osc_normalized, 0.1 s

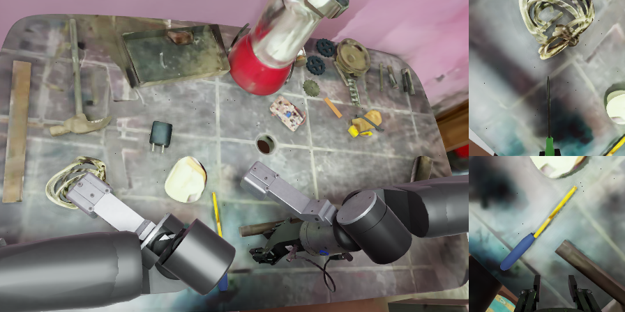R 199 -92 74, 3 13 -99, 66 -75 -8, 37. L 192 93 64, 5 -9 -99, 75 -66 10, 12. Camera 150 200 703, 31 -36 -88, -12 -93 34

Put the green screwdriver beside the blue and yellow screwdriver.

[0.024, -0.060, 0.000, 0.018, -0.026, 0.170, -0.19, -0.017, -0.033, -0.003, 0.009, -0.025, -0.181, 1.00]
